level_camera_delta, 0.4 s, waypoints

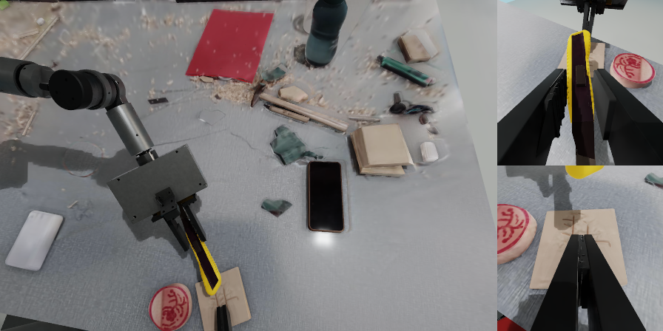R -83 525 -90, -22 64 73, 96 0 30, 0. L -140 472 49, 38 57 -73, -89 0 -46, 24. Camera 561, -7 92 38, 100 7 0

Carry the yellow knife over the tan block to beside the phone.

L550528529502457502476
